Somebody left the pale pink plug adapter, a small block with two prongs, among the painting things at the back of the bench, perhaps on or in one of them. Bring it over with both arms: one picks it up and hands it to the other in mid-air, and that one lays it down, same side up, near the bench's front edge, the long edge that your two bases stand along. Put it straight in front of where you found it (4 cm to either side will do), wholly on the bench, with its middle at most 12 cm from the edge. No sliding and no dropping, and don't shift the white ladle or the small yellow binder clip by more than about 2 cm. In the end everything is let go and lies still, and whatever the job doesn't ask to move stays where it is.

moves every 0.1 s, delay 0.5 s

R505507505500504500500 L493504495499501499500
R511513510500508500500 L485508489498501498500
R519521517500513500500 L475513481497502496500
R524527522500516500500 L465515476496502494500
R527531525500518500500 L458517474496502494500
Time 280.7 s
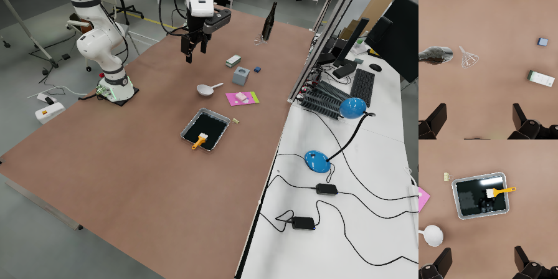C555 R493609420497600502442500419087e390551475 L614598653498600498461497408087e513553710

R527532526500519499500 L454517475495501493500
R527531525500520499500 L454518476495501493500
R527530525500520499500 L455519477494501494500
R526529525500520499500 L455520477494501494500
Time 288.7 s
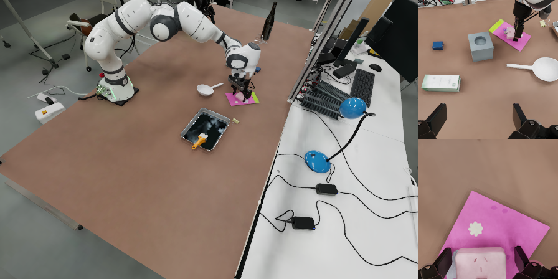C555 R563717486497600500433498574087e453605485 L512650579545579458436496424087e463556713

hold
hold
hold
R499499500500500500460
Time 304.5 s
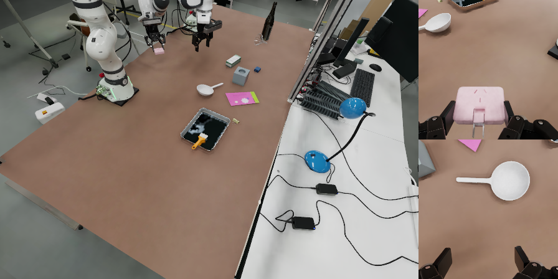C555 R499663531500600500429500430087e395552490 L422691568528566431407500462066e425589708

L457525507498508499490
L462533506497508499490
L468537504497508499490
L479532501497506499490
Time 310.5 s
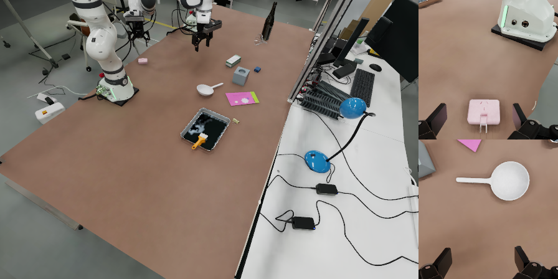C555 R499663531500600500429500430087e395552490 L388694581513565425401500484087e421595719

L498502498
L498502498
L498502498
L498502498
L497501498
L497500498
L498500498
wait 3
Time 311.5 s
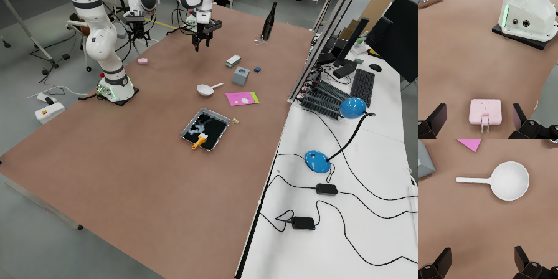C555 R499663531500600500429500430087e395552490 L388695581513565425401501484087e421595719

hold
hold
hold
hold
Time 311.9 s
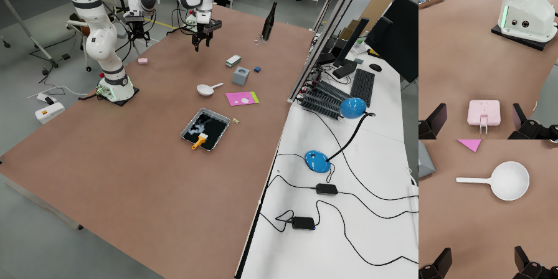C555 R499663531500600500429500430087e395552490 L388695580513564424401501484087e421595719

done
